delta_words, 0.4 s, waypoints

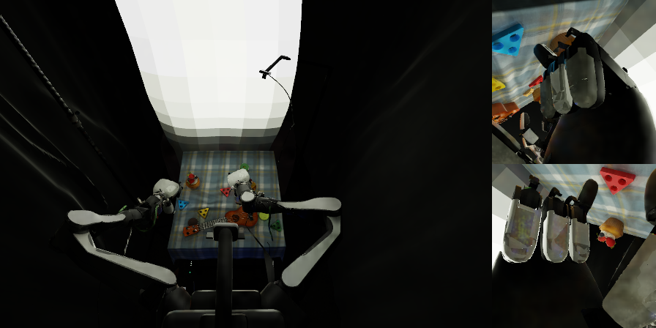R -11 1052 541, -35 93 -5, 16 0 -99, 53, tips 40 113 72, 44 39 85, 26 79 3, 39 82 -12, 57 74 -22. L -300 1077 502, 36 93 -7, 19 0 98, 56, tips 21 -113 82, 23 -35 89, 19 -76 14, 35 -76 4, 52 -75 -7. Camera 1122, 2 83 55, 100 -2 0

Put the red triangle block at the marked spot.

R right 1 down 7 near 1 tipaway 0 open 6t500500500i500500500 L right 0 close 3t500500500i500500500
